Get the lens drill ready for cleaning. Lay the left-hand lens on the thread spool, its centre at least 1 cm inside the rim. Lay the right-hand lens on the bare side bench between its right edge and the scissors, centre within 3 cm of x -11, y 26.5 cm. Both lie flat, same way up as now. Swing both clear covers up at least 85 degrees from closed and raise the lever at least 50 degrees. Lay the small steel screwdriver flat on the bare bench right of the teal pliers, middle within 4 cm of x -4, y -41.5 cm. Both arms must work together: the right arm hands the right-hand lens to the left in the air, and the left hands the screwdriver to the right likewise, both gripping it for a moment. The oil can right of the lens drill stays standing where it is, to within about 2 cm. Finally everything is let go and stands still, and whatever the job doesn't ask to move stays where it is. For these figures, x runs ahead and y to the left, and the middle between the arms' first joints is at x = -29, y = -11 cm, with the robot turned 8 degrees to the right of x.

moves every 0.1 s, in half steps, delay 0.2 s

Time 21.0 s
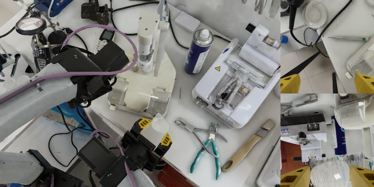C568 R510674296554542573422493562046 L463674322479593531589504546065

L574454453489554491500
L574454453490554493500
L574458453490554493500
L574462453488556495500
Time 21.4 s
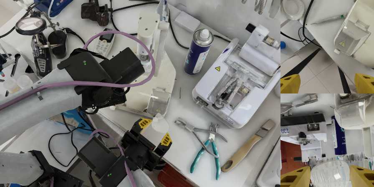C568 R510674296554542573422493562046 L472669315489594531597504523065

L574466453488556495500
L576470453491556496500
L576472455491556496500
L579478456494556500500
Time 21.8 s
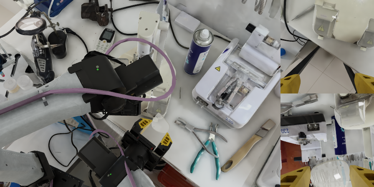C568 R510674296554542573422493562046 L485663308499596527600503492065

L580480460496556499500
L577486463498554501500
L568490468500548500500
L559490474502540499500
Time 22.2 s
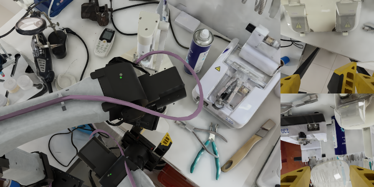C568 R510674296554542573422493562046 L497661301503597524594506465065

L541490484501528498500
L536488487501524496500
L533490490501522496500
L534490488501522496500
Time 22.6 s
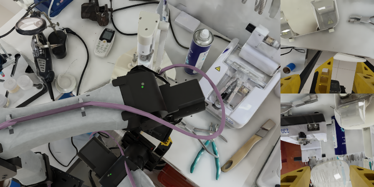C568 R510674296554542573422493562046 L503661298504597524587508452065

L534490488501520496500
L532490488501518496500
L531490491502516493500
L531490491502516493500
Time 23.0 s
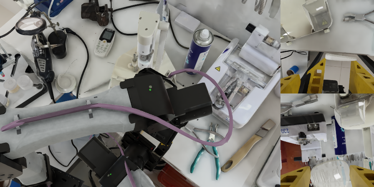C568 R510674296554542573422493562046 L506661297505597524582510444065

L529490492502516493500
L527488494502512493500
L522488498502508493500
L518488499502506491500
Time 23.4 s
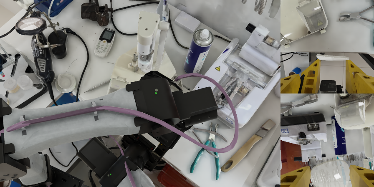C568 R510674296554542573422493562046 L508661295505597524579511440066

L515490500502506493500
L515490500502506493500
L515490500500504494500
L515490500500504492500
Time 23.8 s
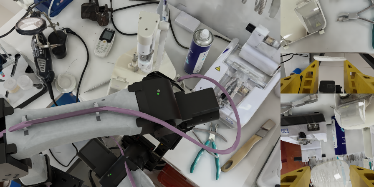C568 R510674296554542573422493562046 L509661295505597524579511439066

L512492499500502494500
L508496500
L506496498
L504496499
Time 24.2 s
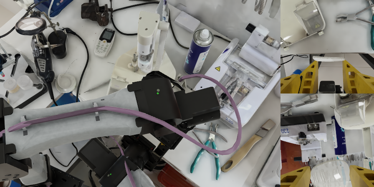C568 R510674296554542573422493562046 L509660295507597524578510438066

L504498499
hold
hold
hold
